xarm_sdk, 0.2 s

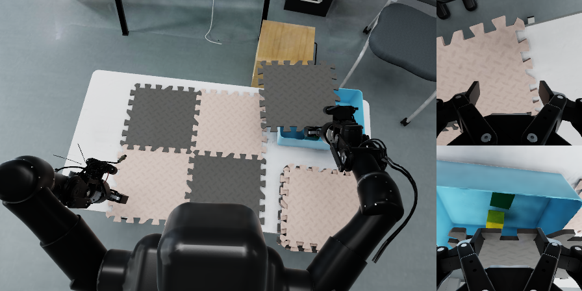R 539 -343 165, 50 5 -87, -12 99 -1, 73. L 238 352 123, 17 -4 -99, 25 97 0, 84. Camera 31 -15 1219, 36 2 -93, 11 -99 2
right.set_servo_cartesian([538.9, -342.8, 164.6, -179.4, 29.9, -172.9])
right.set_gripper_position(701)
left.set_servo_cartesian([237.9, 351.7, 122.5, -180.0, 9.9, 165.7])
left.set_gripper_position(809)

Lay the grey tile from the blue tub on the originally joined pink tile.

right.set_servo_cartesian([536.8, -275.2, 166.0, -179.8, 30.1, -173.5])
right.set_gripper_position(582)
left.set_servo_cartesian([237.8, 351.6, 122.6, -180.0, 9.9, 165.7])
left.set_gripper_position(816)
